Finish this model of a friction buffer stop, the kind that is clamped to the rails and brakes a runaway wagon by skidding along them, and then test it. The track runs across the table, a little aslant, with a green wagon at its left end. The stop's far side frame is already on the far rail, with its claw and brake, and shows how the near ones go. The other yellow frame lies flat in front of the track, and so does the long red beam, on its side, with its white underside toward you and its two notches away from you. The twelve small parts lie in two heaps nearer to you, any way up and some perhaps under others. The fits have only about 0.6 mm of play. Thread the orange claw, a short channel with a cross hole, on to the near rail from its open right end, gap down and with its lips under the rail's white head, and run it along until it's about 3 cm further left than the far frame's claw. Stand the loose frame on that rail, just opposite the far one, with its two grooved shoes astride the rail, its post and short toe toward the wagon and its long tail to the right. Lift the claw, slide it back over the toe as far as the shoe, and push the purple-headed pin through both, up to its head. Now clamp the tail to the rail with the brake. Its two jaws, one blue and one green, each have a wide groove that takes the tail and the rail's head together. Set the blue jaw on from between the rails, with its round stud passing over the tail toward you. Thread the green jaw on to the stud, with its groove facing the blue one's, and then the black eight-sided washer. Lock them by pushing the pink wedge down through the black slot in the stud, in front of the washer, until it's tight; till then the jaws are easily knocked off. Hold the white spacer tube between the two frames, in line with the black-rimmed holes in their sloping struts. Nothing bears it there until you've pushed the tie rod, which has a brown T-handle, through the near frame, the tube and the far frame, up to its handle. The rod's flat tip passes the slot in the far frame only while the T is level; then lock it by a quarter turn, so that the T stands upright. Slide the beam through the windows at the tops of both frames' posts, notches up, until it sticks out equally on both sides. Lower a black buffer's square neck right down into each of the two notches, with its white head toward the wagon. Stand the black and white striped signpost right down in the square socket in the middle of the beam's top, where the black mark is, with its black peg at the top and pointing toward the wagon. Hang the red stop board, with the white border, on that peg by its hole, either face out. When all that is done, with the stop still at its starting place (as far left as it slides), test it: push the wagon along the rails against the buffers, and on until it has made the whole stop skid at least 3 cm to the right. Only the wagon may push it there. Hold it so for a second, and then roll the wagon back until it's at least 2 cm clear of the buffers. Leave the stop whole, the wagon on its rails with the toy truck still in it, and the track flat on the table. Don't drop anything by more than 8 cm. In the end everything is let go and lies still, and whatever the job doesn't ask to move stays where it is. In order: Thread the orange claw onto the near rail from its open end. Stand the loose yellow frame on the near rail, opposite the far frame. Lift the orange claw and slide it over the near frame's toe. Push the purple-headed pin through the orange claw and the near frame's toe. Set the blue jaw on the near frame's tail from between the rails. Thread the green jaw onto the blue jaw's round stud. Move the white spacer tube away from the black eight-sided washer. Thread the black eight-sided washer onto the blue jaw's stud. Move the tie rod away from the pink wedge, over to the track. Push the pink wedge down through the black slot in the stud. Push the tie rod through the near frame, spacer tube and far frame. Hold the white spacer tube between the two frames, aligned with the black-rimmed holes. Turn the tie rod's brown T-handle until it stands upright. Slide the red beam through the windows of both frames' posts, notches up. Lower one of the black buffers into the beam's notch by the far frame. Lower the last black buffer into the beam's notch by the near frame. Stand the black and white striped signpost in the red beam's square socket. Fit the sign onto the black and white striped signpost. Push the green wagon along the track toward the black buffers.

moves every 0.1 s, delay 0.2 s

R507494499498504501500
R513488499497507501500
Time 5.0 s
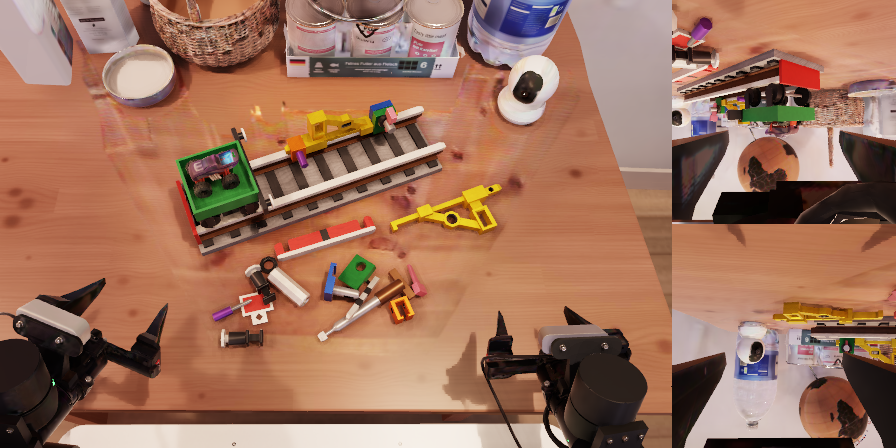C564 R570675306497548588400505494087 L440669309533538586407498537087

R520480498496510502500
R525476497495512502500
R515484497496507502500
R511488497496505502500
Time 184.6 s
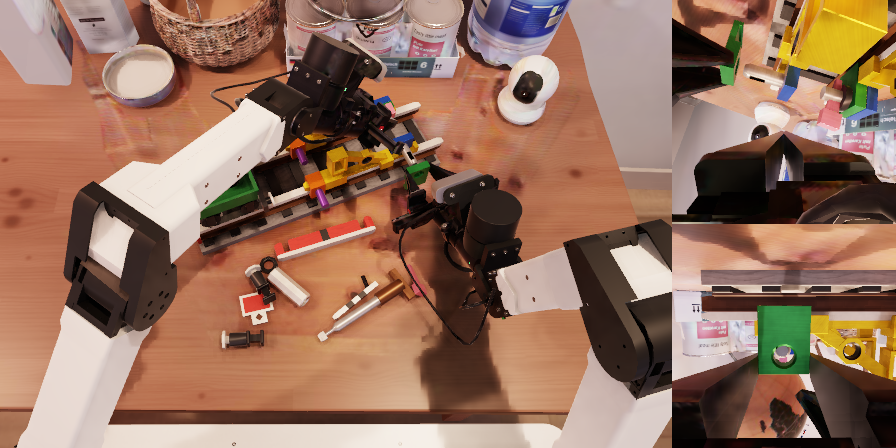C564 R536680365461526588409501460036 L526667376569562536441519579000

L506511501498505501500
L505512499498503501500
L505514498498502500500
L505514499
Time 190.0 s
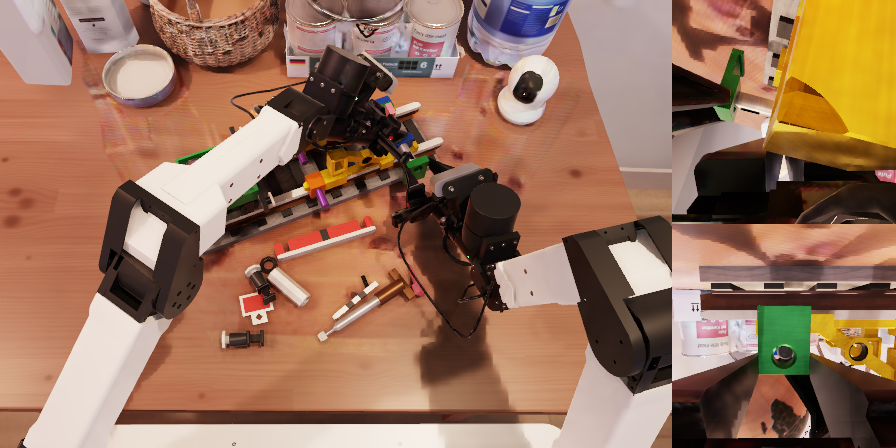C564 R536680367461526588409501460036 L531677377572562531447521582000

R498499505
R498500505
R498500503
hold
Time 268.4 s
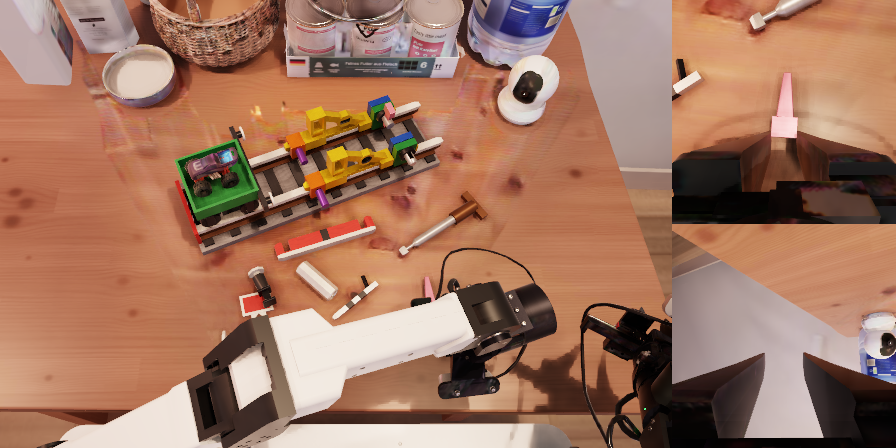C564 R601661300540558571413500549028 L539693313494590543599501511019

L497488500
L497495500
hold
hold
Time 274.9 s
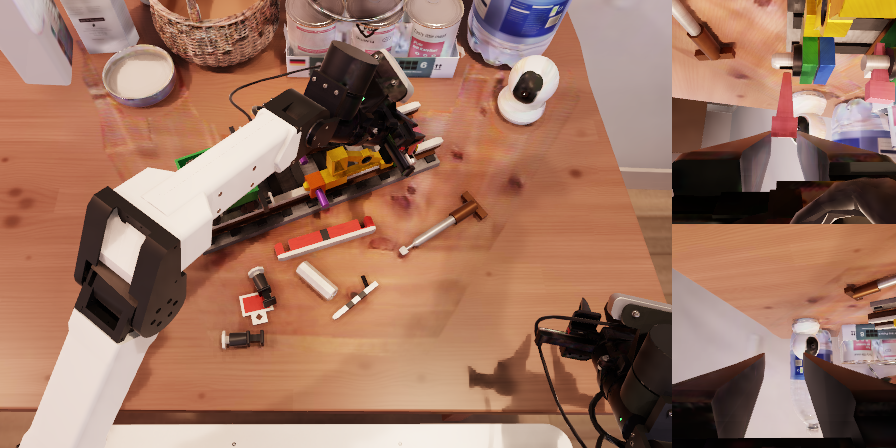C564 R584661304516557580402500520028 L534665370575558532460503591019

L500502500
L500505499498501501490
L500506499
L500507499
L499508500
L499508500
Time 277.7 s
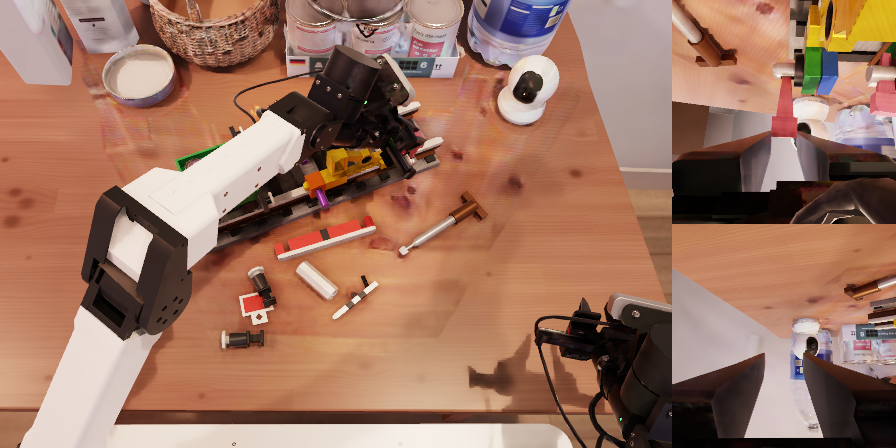C564 R584661304516557580402500520028 L535668370575559530460504592019

hold
L498500499502500497490
L496500499504500494490
L497498499504500492490
L497496501503500491490
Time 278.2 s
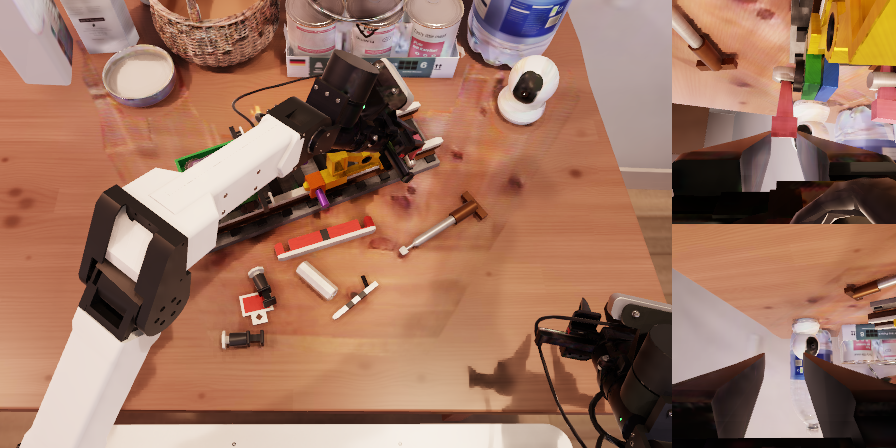C564 R584661304516557580402500520028 L534670369576557530461503592019

L499496501502500494490
L500497501501500497490
L501498500
L501499500
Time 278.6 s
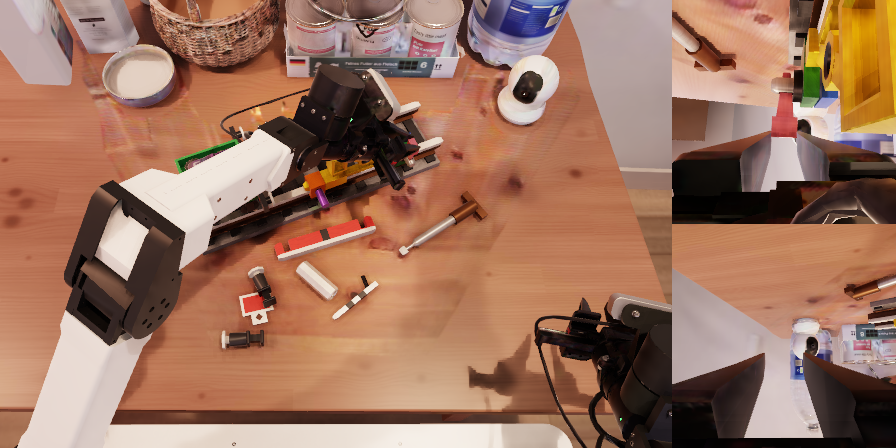C564 R584661304516557580402500520028 L533671369580551532461503592019

L501500500
L501501500
hold
hold
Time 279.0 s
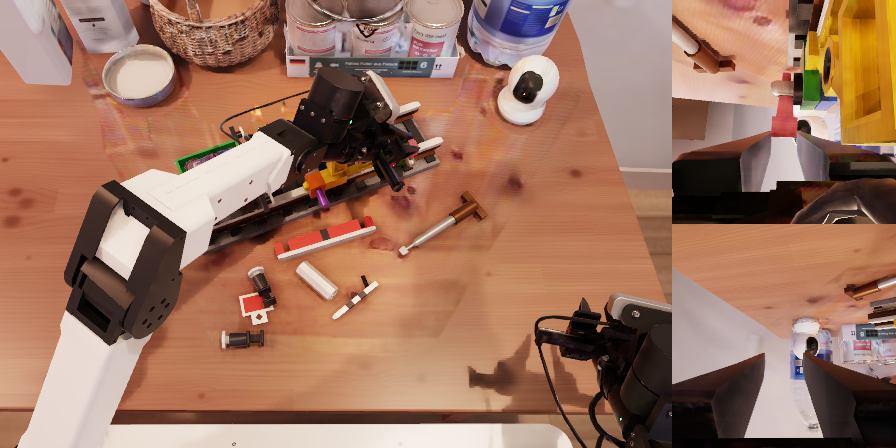C564 R584661304516557580402500520028 L533672369580550533461503592019

hold
hold
L501502498503500501490
L502504495507501502490
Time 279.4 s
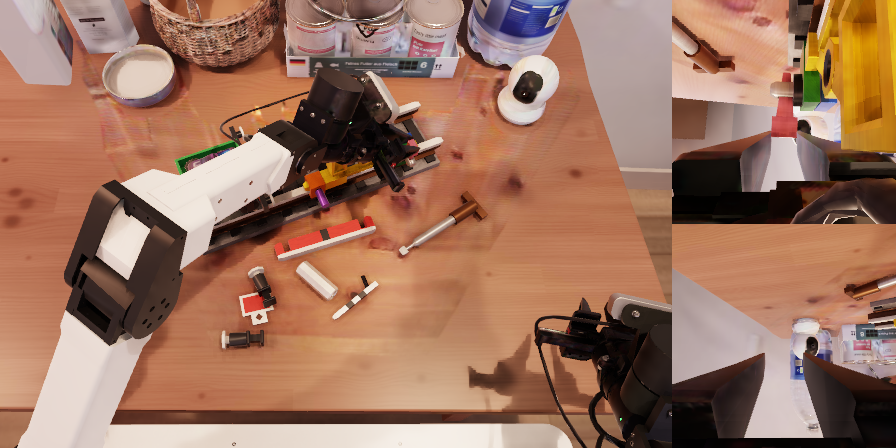C564 R584661304516557580402500520028 L533672369580550533461503592019

L501505498507500503490
L500506499504500502490
L499507500502500502490
L499509500
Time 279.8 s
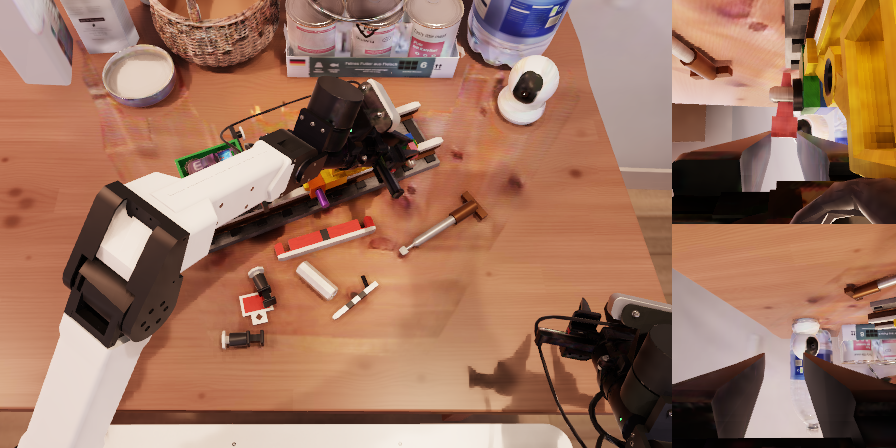C564 R584661304516557580402500520028 L533673369580549535461497592019

L500509499
L499508499
L499503499
L499499498
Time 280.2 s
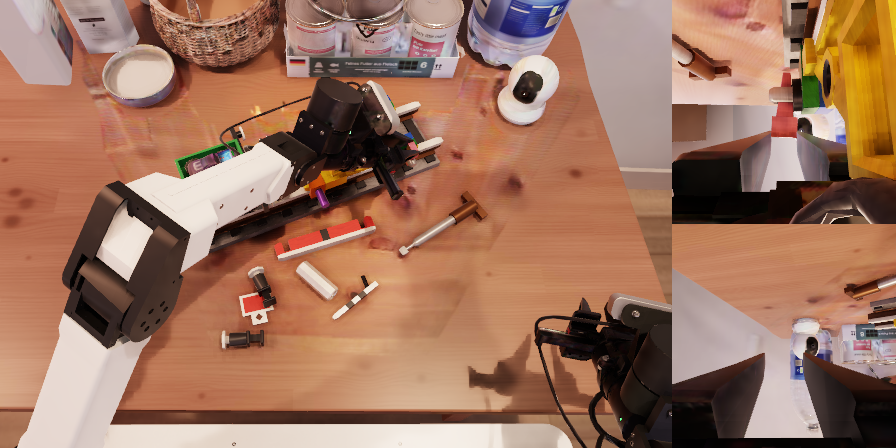C564 R584661304516557580402500520028 L533673369580548536462495592019

hold
L499501499
hold
L499501498
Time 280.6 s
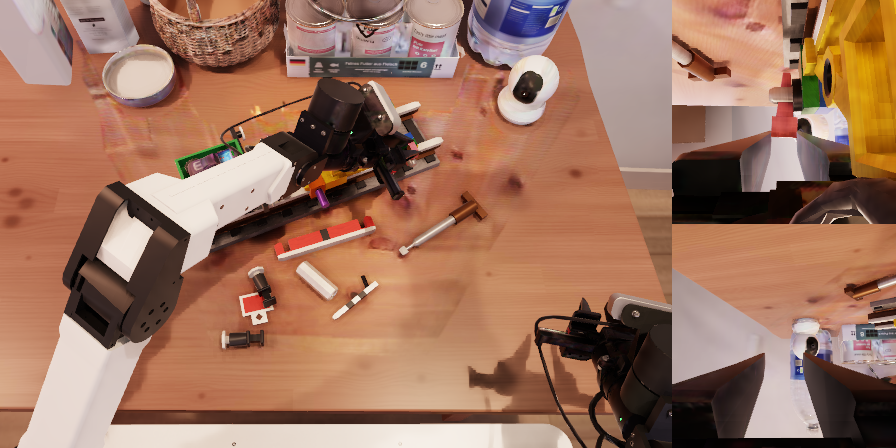C564 R584661304516557580402500520028 L533673369580548536461495592019

hold
hold
hold
hold
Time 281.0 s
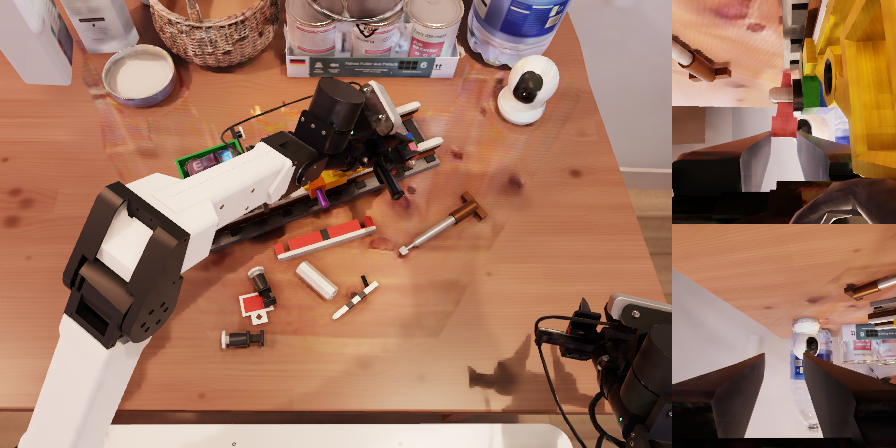C564 R584661304516557580402500520028 L533673369579549536461495592019

hold
hold
L502499501
L505498501
L505499501
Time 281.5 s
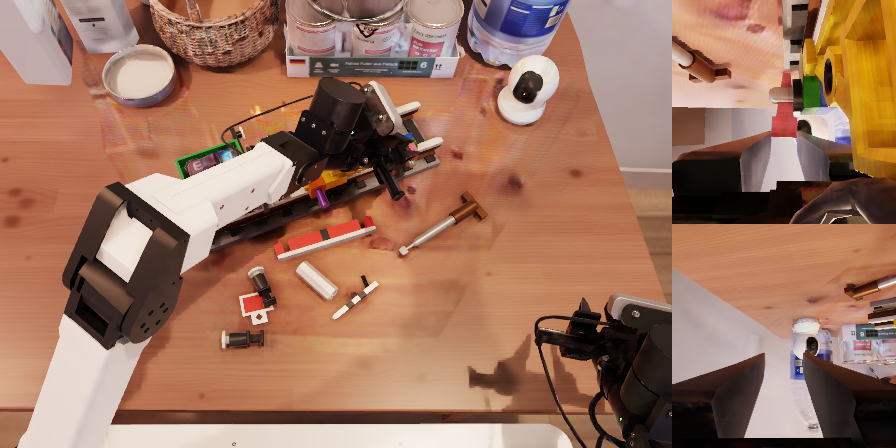C564 R584661304516557580402500520028 L533673369579549536461495592019

L505499501
L504499501
L504499500
L504499500
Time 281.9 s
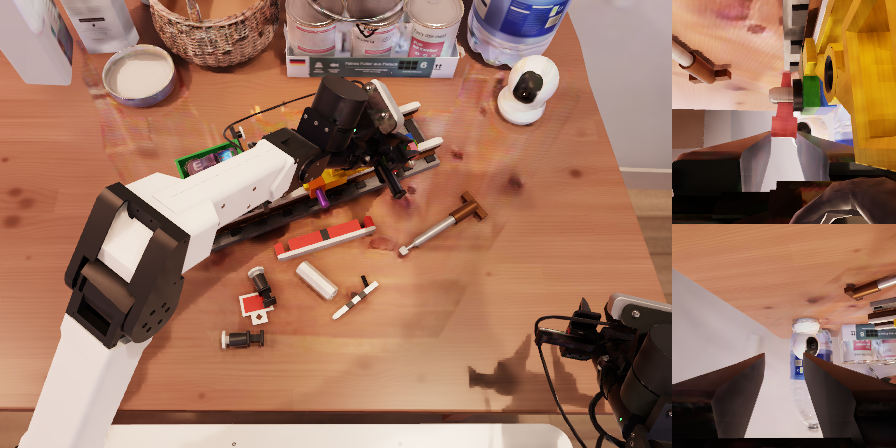C564 R584661304516557580402500520028 L533674369578551536461495592019

L504499500
L504498500
L503499500
L503499499
L502499499
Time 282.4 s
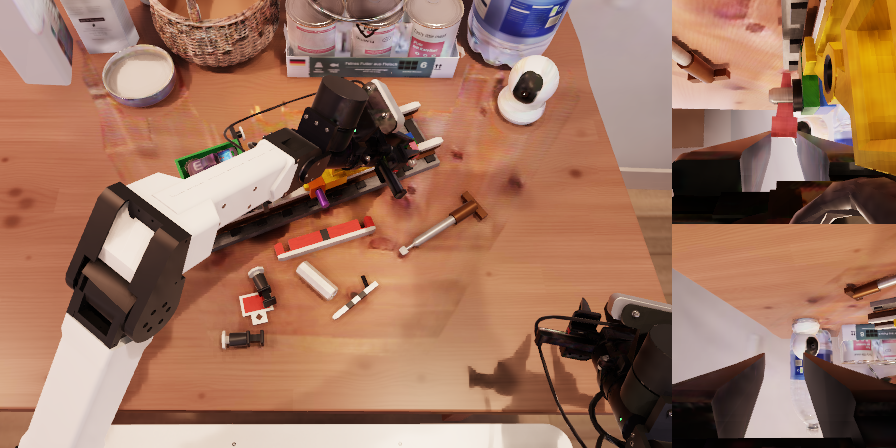C564 R584661304516557580402500520028 L534673369578550536461495592019

L502499499
L501499499
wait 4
R496498503497503503500 L501499499501500500514
R492497507495506506500 L501499499501500500509
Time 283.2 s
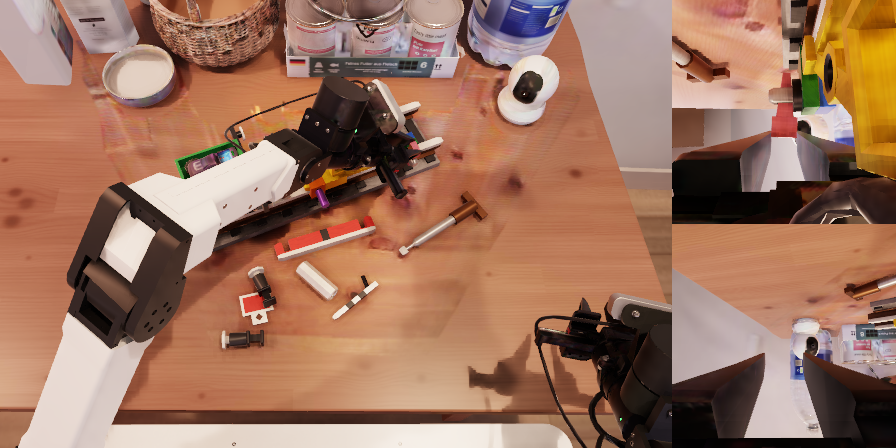C564 R584661304516557580402500520028 L534674369579550536461495592019

R489500512493511508500 L500500500500500500505
R486505516491515510500 L495500504
R483509520490518509506 L489497501
R481511522491519508506 L483495499
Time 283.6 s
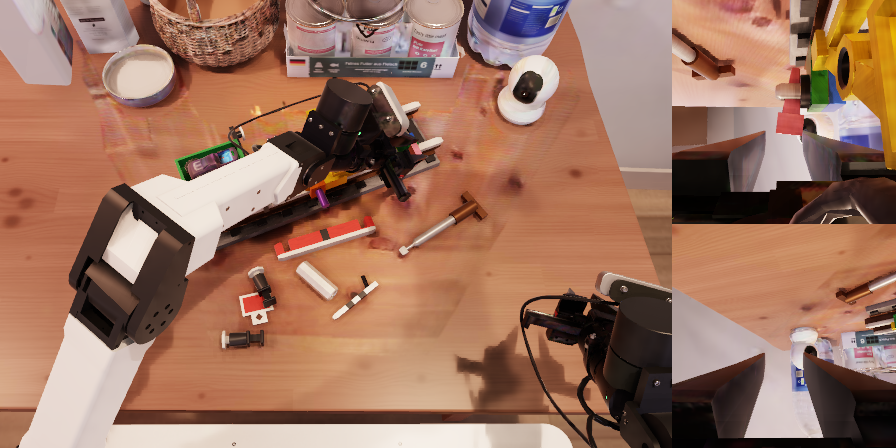C564 R579662308516565574403495525028 L536673368580549536462495592028

R489507514495514505500 L487495499
R489507515497513504500 L488492499
R483509520496515502500 L487491497
R483510519495514502500 L489489497
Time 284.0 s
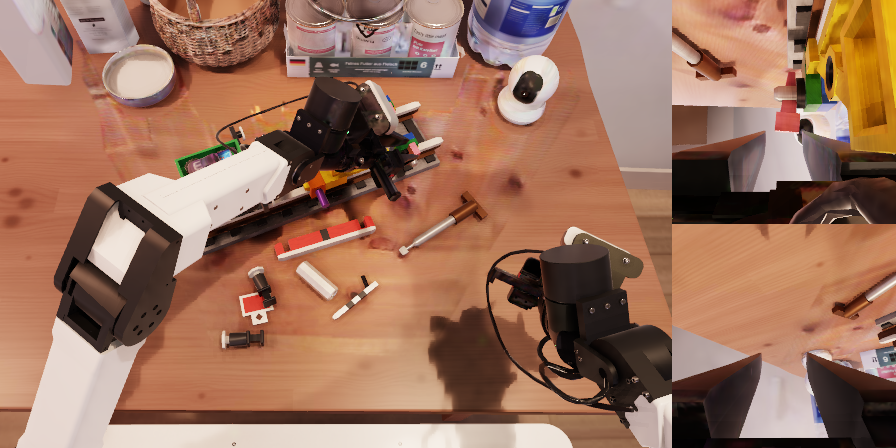C564 R572666315522575562410491542033 L532672367579550535462496592028

R485510519497514500500 L482488495501495501500
R484512521497515499500 L475489491500491501500
R482514521497515498500 L473487492500489501500
R482514522498515497500 L469488492501488501500
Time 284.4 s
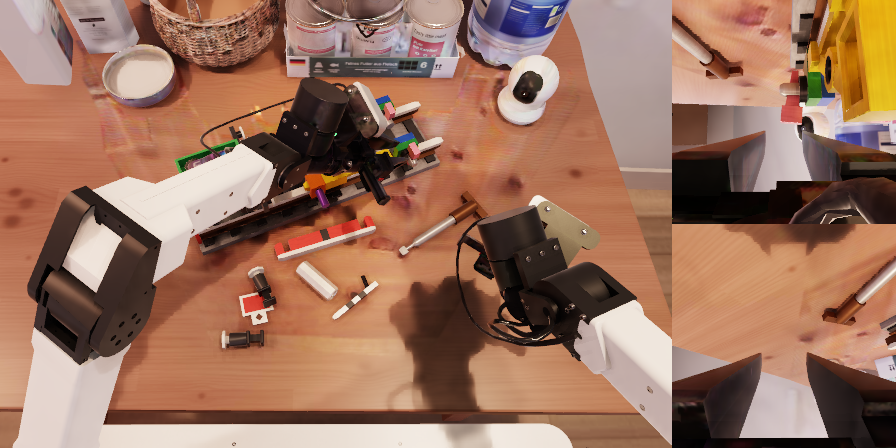C564 R565671323529579553417493556033 L527669364578551536460496592028

R483515522499515495500 L465492489500486501500
R484515522500515494500 L463493488500485501500
R486515522502513492500 L463493489500485500500
R487516522503512491500 L463493489500485500500
